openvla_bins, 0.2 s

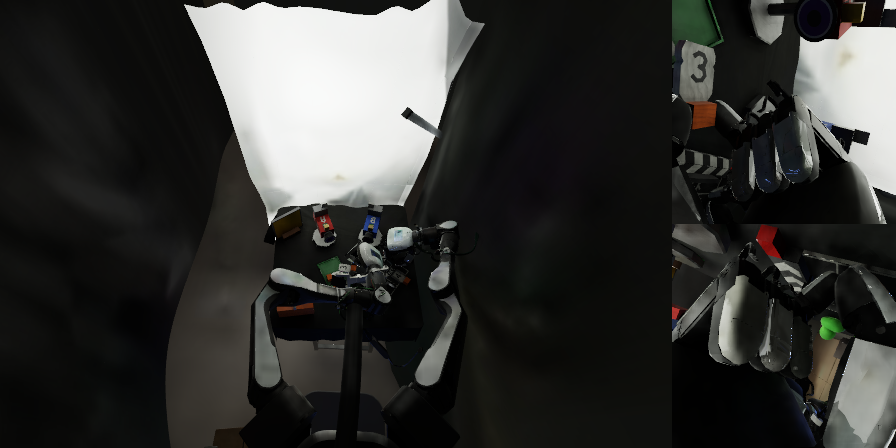R 214 144 1293, -23 92 31, 95 28 -14, 0, tips 35 81 60, 34 58 66, 21 72 4, 37 72 -9, 51 70 -22. L 60 155 1235, -14 45 88, 20 -86 47, 19, tips 28 -94 80, 26 -49 82, 14 -73 20, 29 -74 7, 44 -78 -6. Camera 1182, -1 -54 -84

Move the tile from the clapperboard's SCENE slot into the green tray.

128 128 128 128 128 128 0 128 128 128 128 128 128 128 128 128 128 128 128 128 128 128 119 122 133 129 124 122 0 128 128 128 128 128 128 128 128 128 128 128 128 128 128 128
